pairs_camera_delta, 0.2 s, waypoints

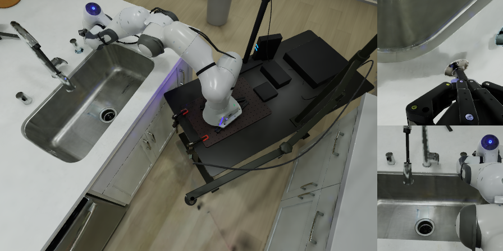R -617 -548 1348, -46 5 89, -86 24 -46, 0. Camera 1230, 0 -43 -90

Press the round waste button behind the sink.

position x=-5 y=+2 z=+6 rotation rx=+0.6 ry=-0.9 rz=+0.5
